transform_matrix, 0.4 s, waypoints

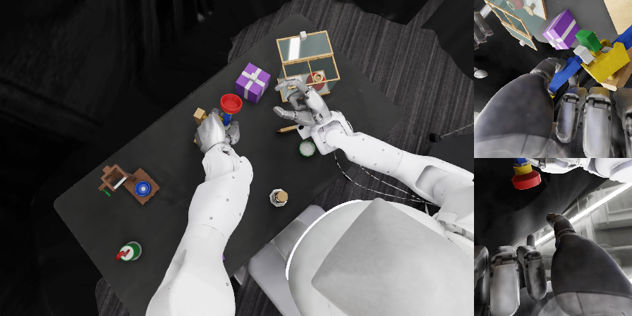R 477 -185 285, 67 72 15, -67 68 -30, 40, tips -48 -72 200, -46 -121 199, -22 -77 98, -3 -78 93, 16 -85 82. L 552 -67 205, 19 -58 -79, 95 32 0, 15, tips -45 80 194, -46 102 193, -28 75 100, -8 77 94, 9 86 86. Camera 335 103 996, 14 -13 -98, -69 -72 0
right matrix: 0.321 -0.666 0.673 0.477 -0.097 0.684 0.723 -0.185 -0.942 -0.298 0.155 0.285; gripper: 0.040; thumb: -0.048 -0.072 0.200; index: -0.046 -0.121 0.199; middle: -0.022 -0.077 0.098; ring: -0.003 -0.078 0.093; little: 0.016 -0.085 0.082
left matrix: -0.253 0.949 0.189 0.552 0.753 0.316 -0.577 -0.067 -0.607 -0.004 -0.794 0.205; gripper: 0.015; thumb: -0.045 0.080 0.194; index: -0.046 0.102 0.193; middle: -0.028 0.075 0.100; ring: -0.008 0.077 0.094; little: 0.009 0.086 0.086

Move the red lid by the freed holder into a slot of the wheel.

right matrix: 0.320 -0.667 0.673 0.477 -0.094 0.684 0.723 -0.185 -0.943 -0.295 0.156 0.284; gripper: 0.042; thumb: -0.048 -0.073 0.200; index: -0.046 -0.120 0.199
left matrix: -0.252 0.949 0.188 0.556 0.753 0.314 -0.578 -0.066 -0.608 -0.004 -0.794 0.205; gripper: 0.000; thumb: -0.045 0.079 0.194
